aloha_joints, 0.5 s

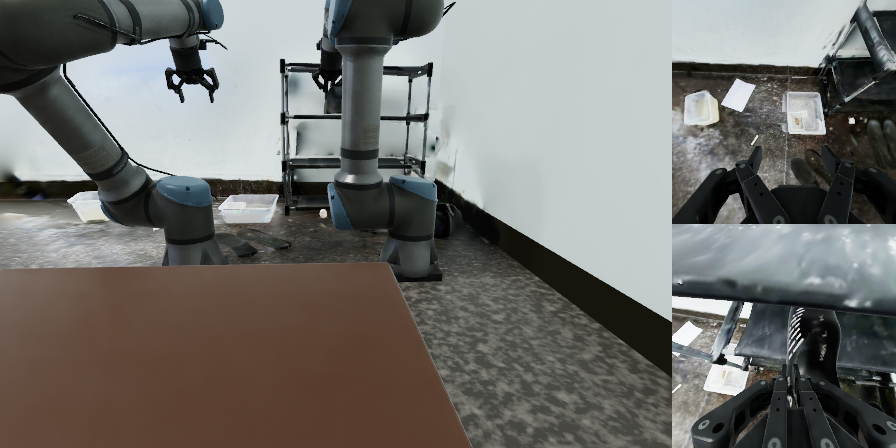R joints 95 -97 92 -118 -88 -3, 554 -79 457, 55 8 -83, 15 -99 0, 11. L joints 73 -126 111 -100 -81 -18, 372 341 431, 48 1 -88, 3 -100 0, 88. Camera -869 -54 392, 96 -4 -29, -4 -100 0
[1.266, -2.195, 1.933, -1.752, -1.412, -0.306, 1.00, 1.667, -1.689, 1.611, -2.055, -1.529, -0.048, 0.13]

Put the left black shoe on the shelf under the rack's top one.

[1.266, -2.195, 1.933, -1.752, -1.412, -0.306, 1.00, 1.661, -1.610, 1.556, -2.078, -1.526, -0.053, 0.43]
